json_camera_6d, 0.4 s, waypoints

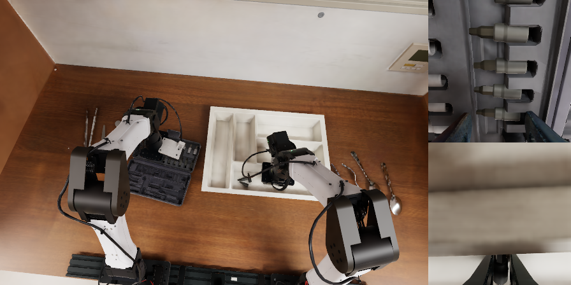R 203 127 858, 1 33 94, 99 12 -5, 14. L -196 41 878, -2 42 91, -24 88 -41, 41. Camera 845, 2 -43 -90
{"right": {"position": [0.203, 0.127, 0.858], "rotation": [0.126, -0.935, 0.331, 0.992, 0.116, -0.048], "gripper": 0.014}, "left": {"position": [-0.196, 0.041, 0.878], "rotation": [0.971, 0.225, -0.083, -0.239, 0.880, -0.410], "gripper": 0.041}}

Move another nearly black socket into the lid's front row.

{"right": {"position": [0.200, 0.127, 0.859], "rotation": [0.127, -0.934, 0.334, 0.992, 0.120, -0.041], "gripper": 0.000}, "left": {"position": [-0.196, 0.041, 0.878], "rotation": [0.971, 0.225, -0.083, -0.239, 0.881, -0.408], "gripper": 0.036}}
